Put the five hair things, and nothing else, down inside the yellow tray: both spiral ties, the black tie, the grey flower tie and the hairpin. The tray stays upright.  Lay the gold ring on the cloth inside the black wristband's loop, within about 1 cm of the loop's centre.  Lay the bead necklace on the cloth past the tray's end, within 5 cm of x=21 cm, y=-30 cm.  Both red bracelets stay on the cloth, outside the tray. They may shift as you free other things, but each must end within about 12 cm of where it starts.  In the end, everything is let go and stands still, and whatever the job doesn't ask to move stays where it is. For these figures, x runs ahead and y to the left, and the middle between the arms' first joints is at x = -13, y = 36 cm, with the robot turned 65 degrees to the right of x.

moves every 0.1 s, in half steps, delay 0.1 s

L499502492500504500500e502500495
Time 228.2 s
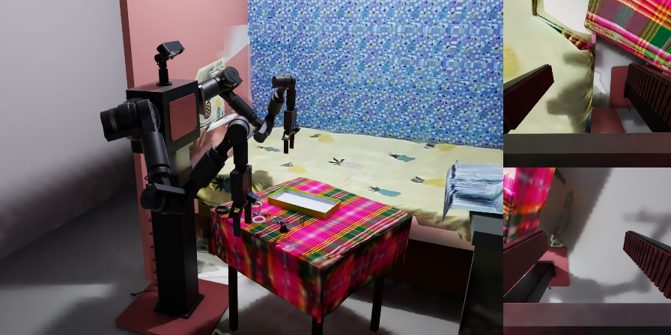C520 R493680582501600500466501406088e440647573 L549680800497600498463498407087e523653838

L499504468498514501500e506498487
L495508434495528504500e514494469
L489510400494544506500e521492452
L480512375492554507500e524488438
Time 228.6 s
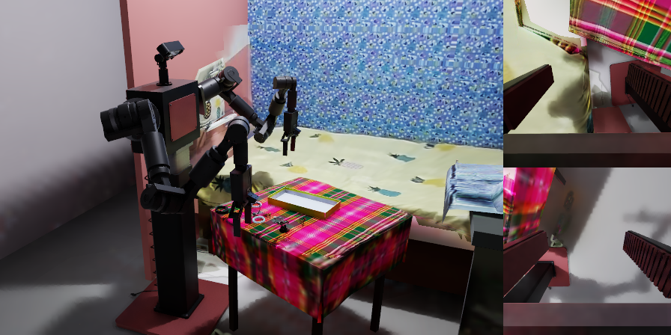C520 R493680582501600500466501406088e440647573 L548682790495600497449495414087e525652833

L468512354490562508500e527482427
L455510340490570508500e529476415
L444510333489576506500e527468405
L434508330491580503500e524458396
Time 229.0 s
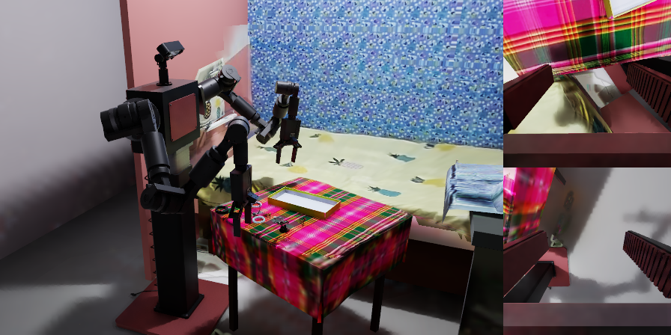C520 R493680582501600500466501406088e440647573 L541684758486599494415485450087e530648817

L425508336492580503500e520450391
L423508347492578501500e514442391
L424510355493576498500e507436391
L432512371496570495500e500430396
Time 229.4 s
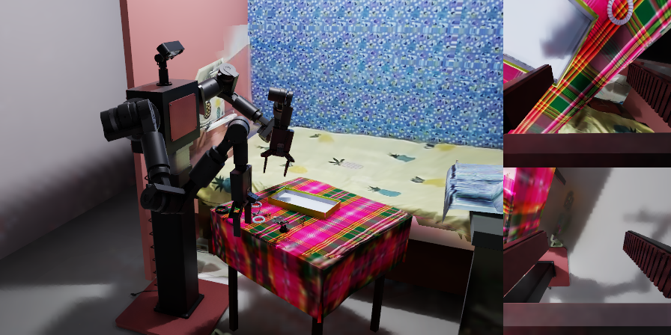C520 R493680582501600500466501406088e440647573 L527686728482598496402482501087e534639798

L443512383497564492500e494426400
L455512393496560489500e486426407
L470510405495552487500e481430420
L483510417495544487500e479434429
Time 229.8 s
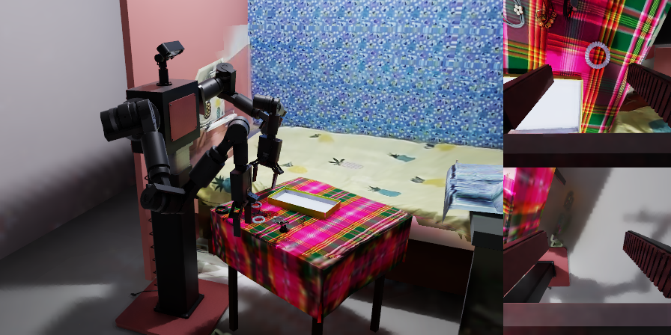C520 R493680582501600500466501406088e440647573 L513688700487599502417488554087e532623775

L495508427497538486500e476440441
L505504438497532486500e475448449
L509500448496524489500e480458463
L510498462497516491500e484468474
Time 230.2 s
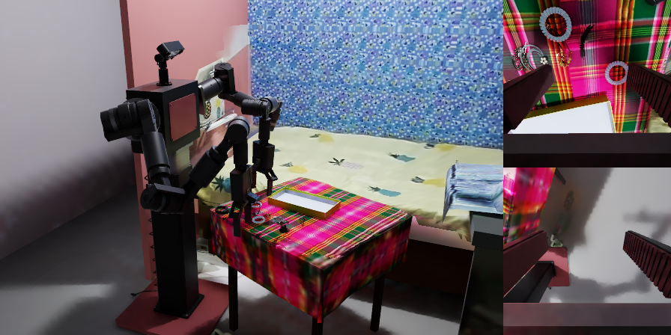C520 R493680582501600500466501406088e440647573 L511690687496600502433496574087e528612764

L510500480498508494500e490482484
L505500492e495494493
L504502499
hold
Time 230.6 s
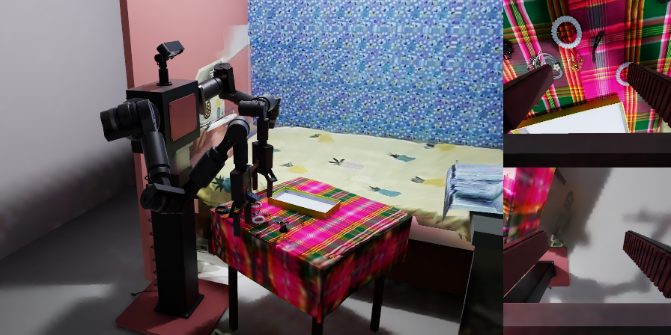C520 R493680582501600500466501406088e440647573 L512689682500600501439499579087e526607760

hold
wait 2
L495506498502510499460
L488508496502520499460
L486508497500518500460
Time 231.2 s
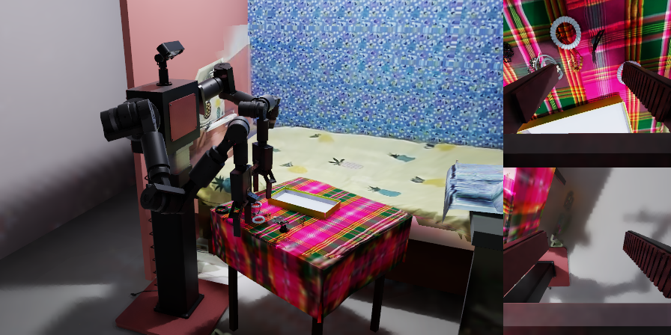C520 R493680582501600500466501406088e440647573 L512690681500600501444499583069e525607760

L486508497500518500478
L486510497499522498500
L486510497499518498500
L489512498500508500500
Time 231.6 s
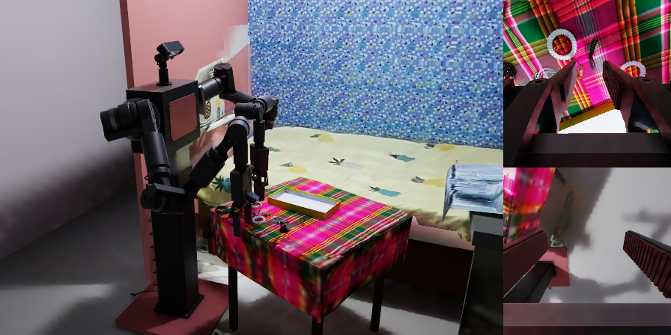C520 R493680582501600500466501406088e440647573 L509691680501600501457500590035e524608759

L489514498e499494496
L487514498e499492496
L491512499
L495514498
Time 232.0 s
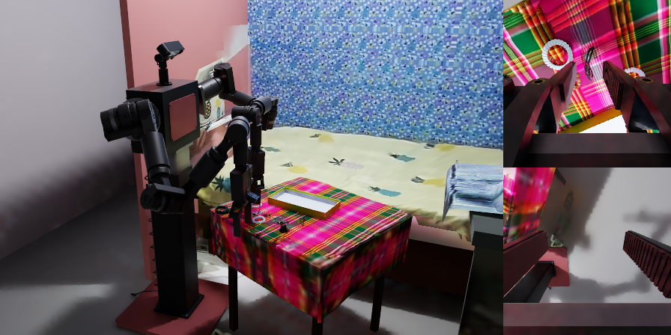C520 R493680582501600500466501406088e440647573 L505694680500600501459499591035e523608758

L495518498
L495516498
L496510499
L498510501
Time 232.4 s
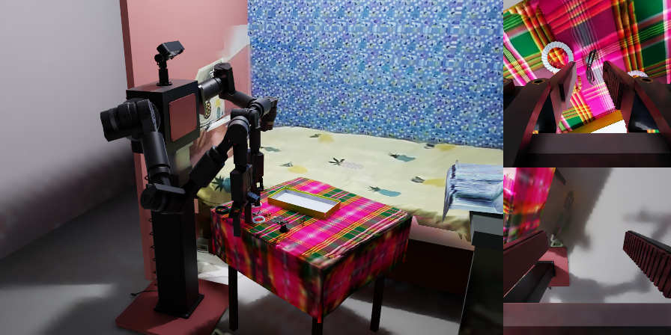C520 R493680582501600500466501406088e440647573 L505696679501600501460500591035e522608758

L501514502e502492499
L501514502e502492499
L504512501
L502510499
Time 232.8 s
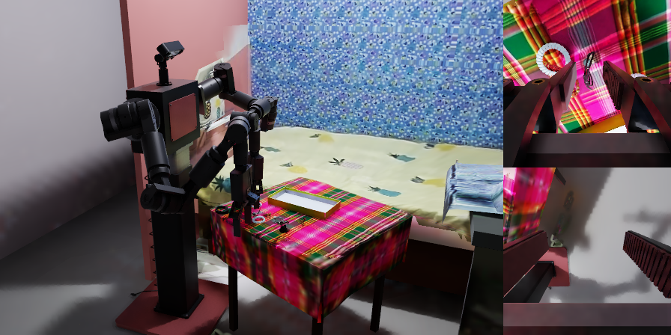C520 R493680582501600500466501406088e440647573 L504700680500600501459499591035e522608758

L500510500
L500508500
L501508502
L500508500
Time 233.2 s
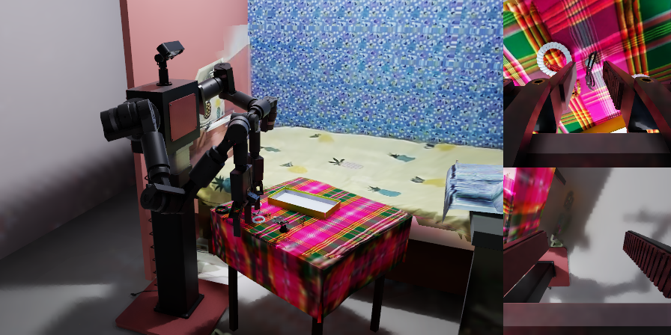C520 R493680582501600500466501406088e440647573 L504701679501600501459500591035e522609758

L500508500e501490497
L500506500e502488499
L503506501
L502506499
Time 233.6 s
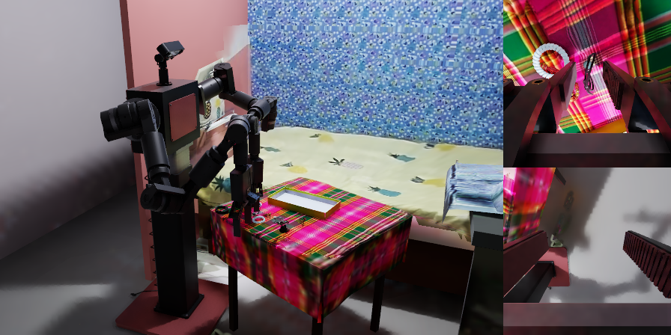C520 R493680582501600500466501406088e440647573 L504703680500600501459499591035e522608757

L503506501
L501504502
L500506500
L500506500
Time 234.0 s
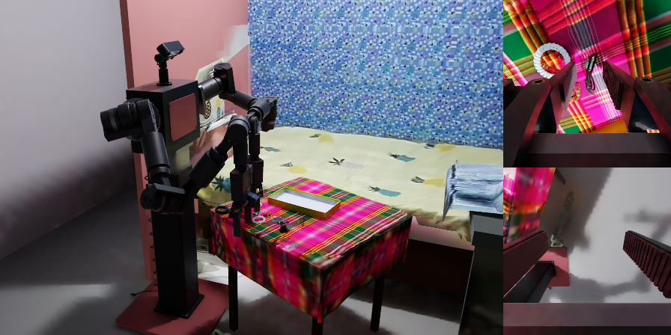C520 R493680582501600500466501406088e440647573 L504703679500600501459500591035e522608757

L500506500
L500506500
L502506499e501490497
L503504501e502488499
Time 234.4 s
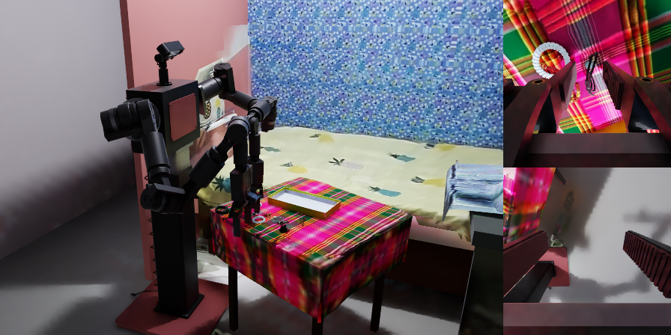C520 R493680582501600500466501406088e440647573 L504704679501600501459499591035e522608757

L501502502
hold
hold
hold
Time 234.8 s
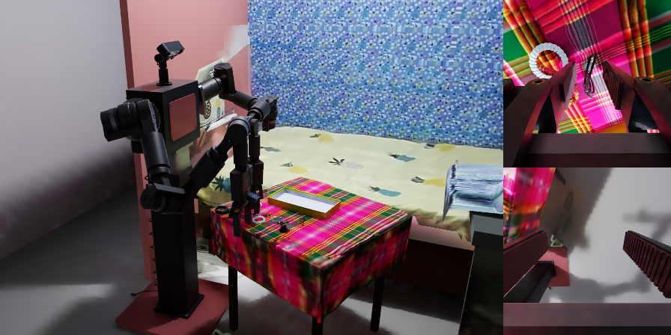C520 R493680582501600500466501406088e440647573 L504705680500600501459499591035e522607757

L502492499500500500495
L502486499500500500495
L500490500500500500495
L500496500500500500492
L500498500500500500495
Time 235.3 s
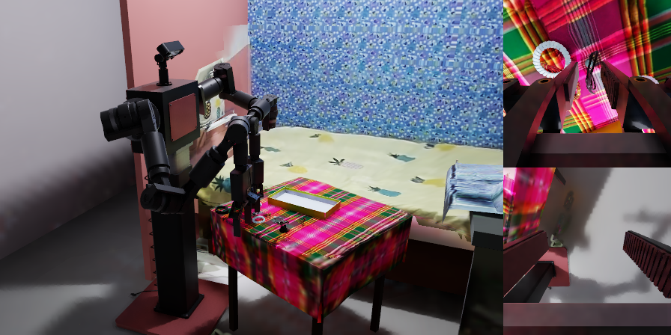C520 R493680582501600500466501406088e440647573 L505704679501600501459500591028e522607757

L500500500500500500492
L500500500500500500492
L500500500500500500495
L500500500500500500493
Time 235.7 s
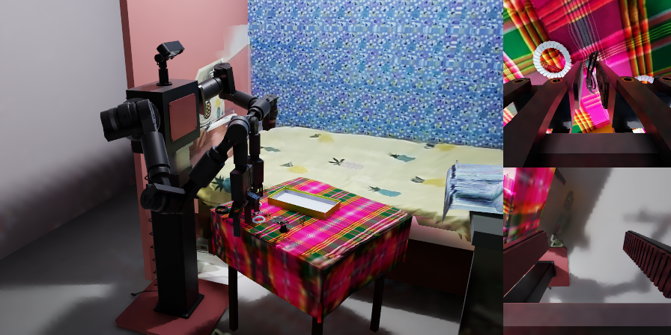C520 R493680582501600500466501406088e440647573 L505703679501600501459500591017e522607757

L500500500500500500494
L500500500500500500495
L500500500500500500495
L500494500
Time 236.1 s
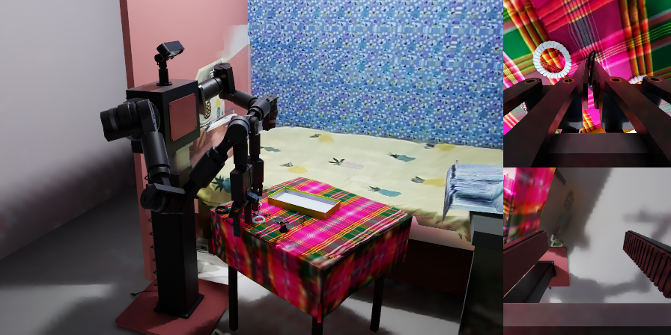C520 R493680582501600500466501406088e440647573 L505703679501600501459500591005e522606757

L500486500
L500470500
L500458500500500500506
L507456502
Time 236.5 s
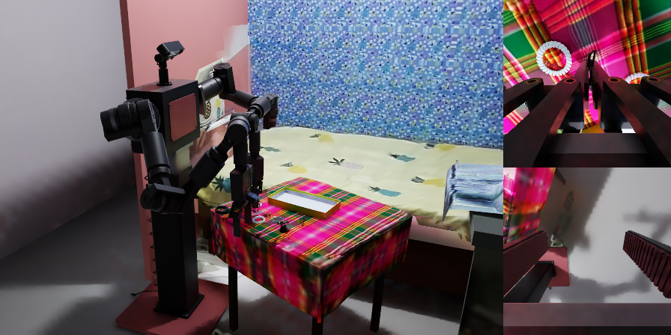C520 R493680582501600500466501406088e440647573 L505699680501600501459499591003e523605757

L512458504
L522458507
L529458511
L520476508
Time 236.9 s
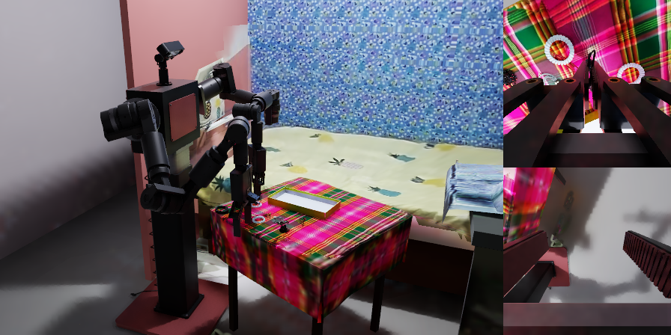C520 R493680582501600500466501406088e440647573 L508690681501600501459499591003e525600758

L505492502
hold
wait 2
L511502507e507500508
L541504530500496500500e532502535
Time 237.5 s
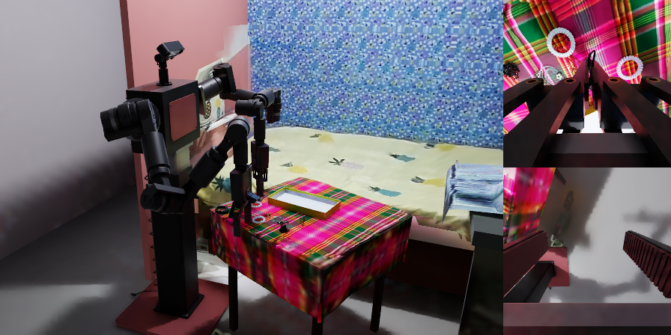C520 R493680582501600500466501406088e440647573 L510688682501600501459500591003e527599760

L578506561498490501500e560504572
L604510594499484503500e579504605
L614512620501482502500e579502629
L608512633500484500500e569500639
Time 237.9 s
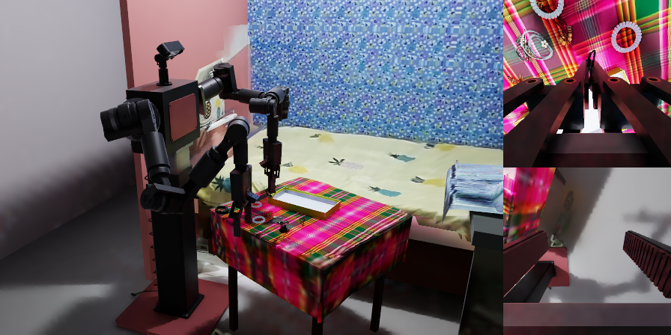C520 R493680582501600500466501406088e440647573 L526689696500600500453500588003e538599775

L592512630499484498500e555498635
L571510613502486499500e536496612
L539506573502492499500e518496568
L517502530e506498530
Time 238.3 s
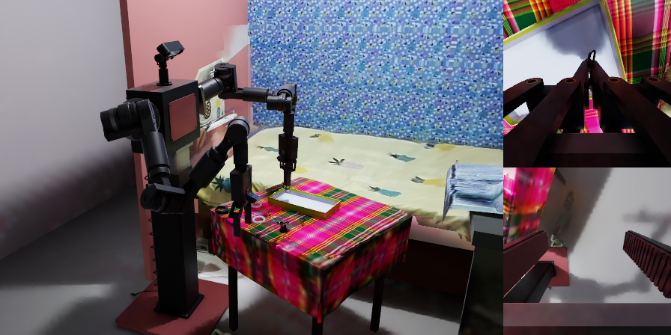C520 R493680582501600500466501406088e440647573 L542691720501600501444500583003e548599799

L505500507
hold
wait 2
L498508501
L496516501
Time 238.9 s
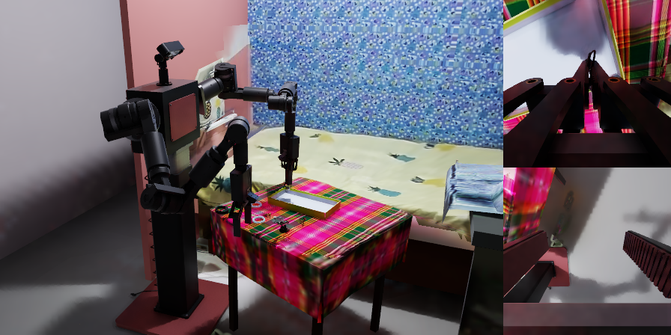C520 R493680582501600500466501406088e440647573 L543692722501600501444500583003e549599802

L496516501
L498516501
L500516500
L500514500
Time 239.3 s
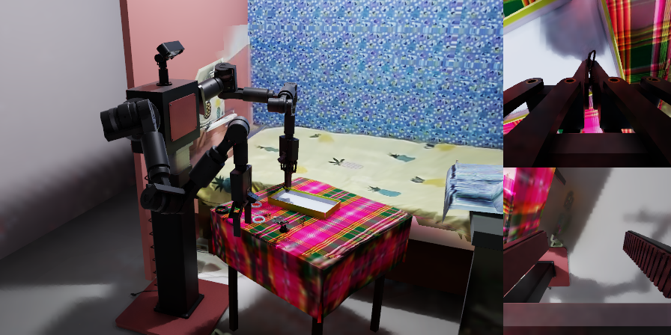C520 R493680582501600500466501406088e440647573 L542695722500600500444500583003e549600802

L500512500
L500512500
L500510500
L500510500
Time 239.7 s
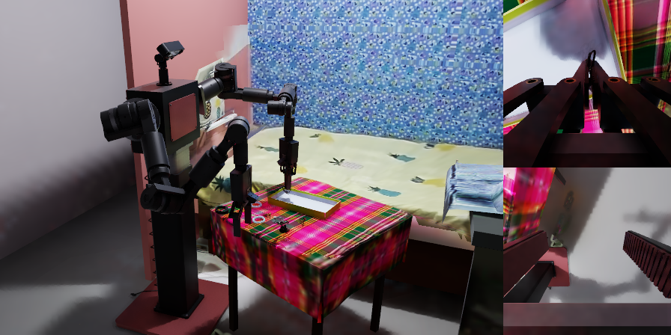C520 R493680582501600500466501406088e440647573 L542697722500600501444500583003e549601802

L502508499
L500508500
L500506500
L500506500
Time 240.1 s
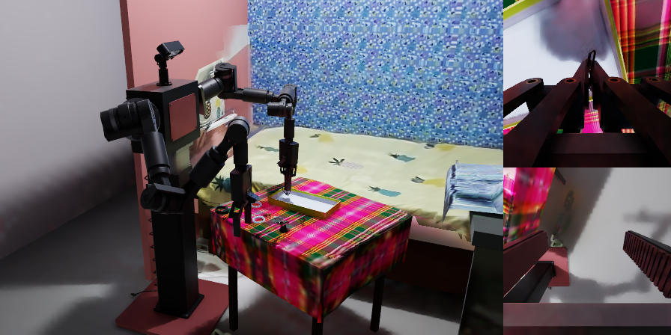C520 R493680582501600500466501406088e440647573 L542699722500600501444500583003e549602802

L500506500
L500506500
L500506500
L500506500
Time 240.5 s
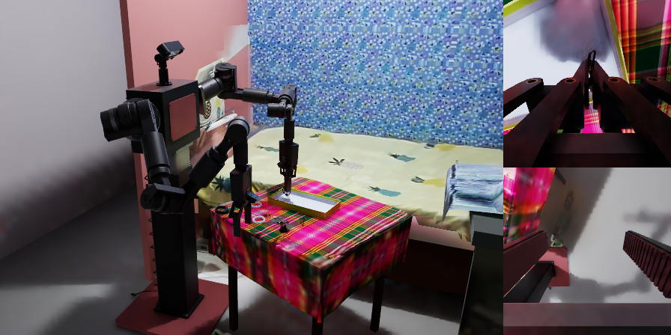C520 R493680582501600500466501406088e440647573 L542700722500600501444500583003e549603802

L500504500
L500504500
L500506500
L500506500
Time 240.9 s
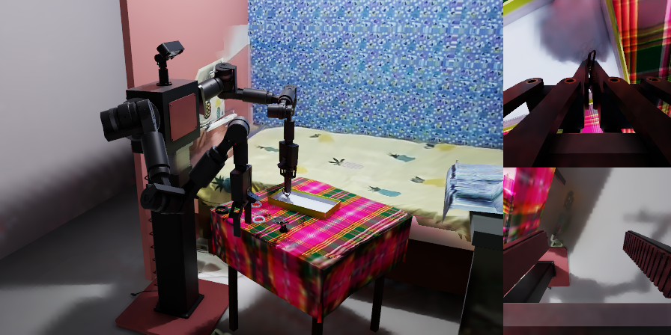C520 R493680582501600500466501406088e440647573 L542701722500600501444500583003e549603802

L500506500
L500506500
hold
hold
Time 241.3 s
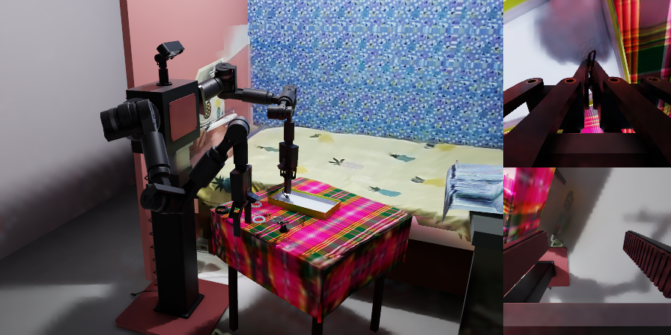C520 R493680582501600500466501406088e440647573 L542702722500600501444500583003e549603802

hold
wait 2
L500500500500502500521
L500500500500502500521
L500500500500500500516
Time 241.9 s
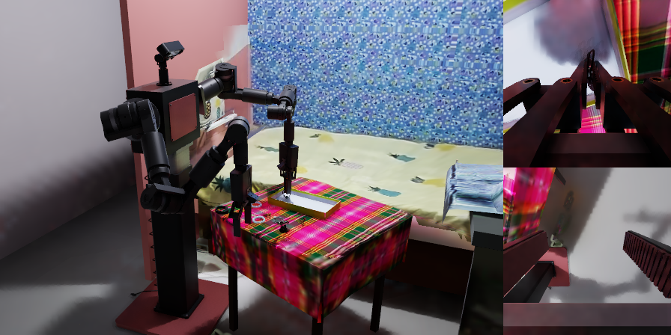C520 R493680582501600500466501406088e440647573 L542702722500600501444500583013e549604802

hold
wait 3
L500490500
L500482500
L500466500
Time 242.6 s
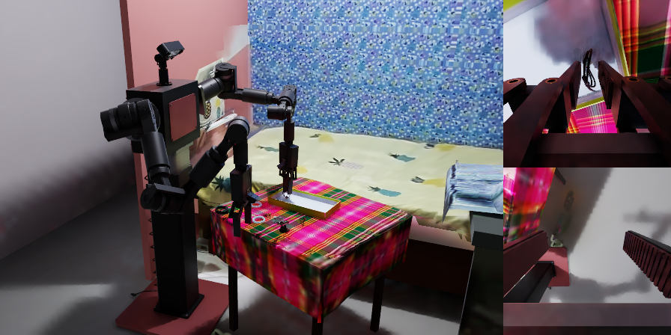C520 R493680582501600500466501406088e440647573 L542702722500600501444499583022e549604802

L502450499
L496444495
L486444490
L489466493
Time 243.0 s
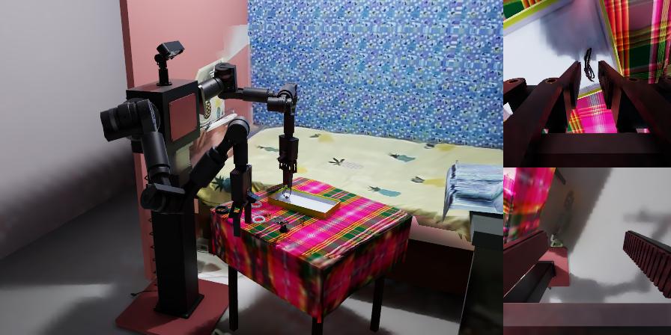C520 R493680582501600500466501406088e440647573 L542692722500600501444499583022e549599801

L497490497
hold
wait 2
L492502496500498500500e499500496
L473508484500492500500e496502482
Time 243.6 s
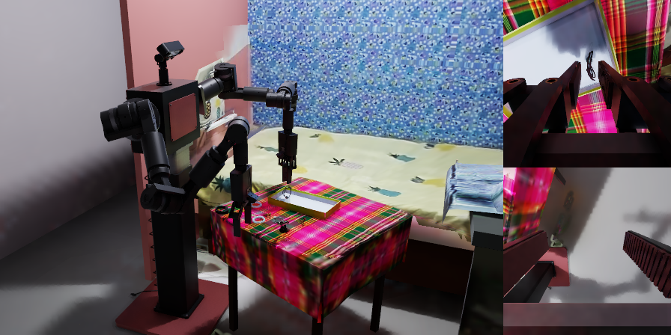C520 R493680582501600500466501406088e440647573 L541688721501600500444500583022e549597801

L447516472500488500500e492504467
L424522466500486500500e487506454
L410524463500484500500e483506447
L407524466500484500500e480506444
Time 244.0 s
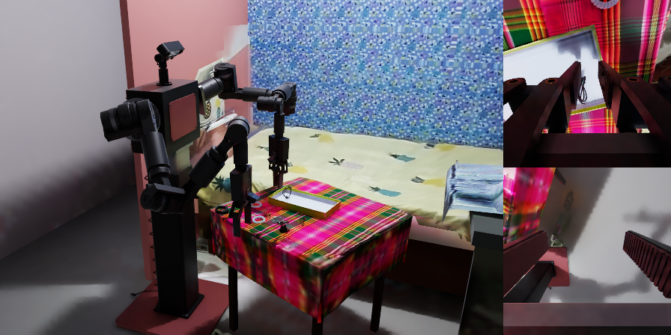C520 R493680582501600500466501406088e440647573 L528693716500600501434499575022e547599794

L413522472500486500500e480506450
L429518479500490500500e482504457
L455510489e489502474
L482504496e497500491
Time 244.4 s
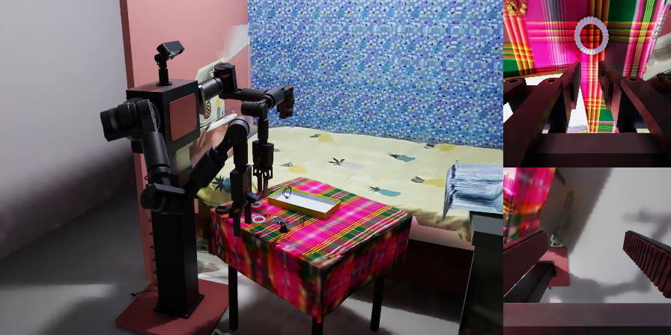C520 R493680582501600500466501406088e440647573 L513697711500600501427499568022e543600784

hold
hold
hold
hold
L495504493500498500540
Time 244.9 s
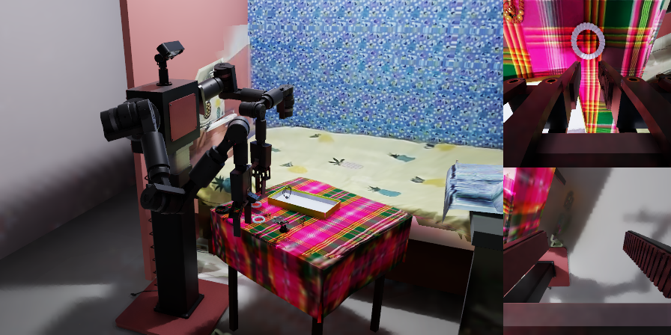C520 R493680582501600500466501406088e440647573 L511697710500600501427499568022e543600783

L491508488500498500540
L490510489500500500540
L490510489500500500520
L489512487500500500509
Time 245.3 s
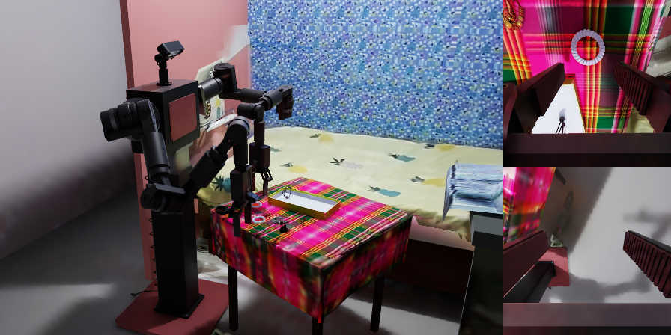C520 R493680582501600500466501406088e440647573 L509698708500600501427499568067e542600781

L490510489
L491510493
L493514492
L492516490
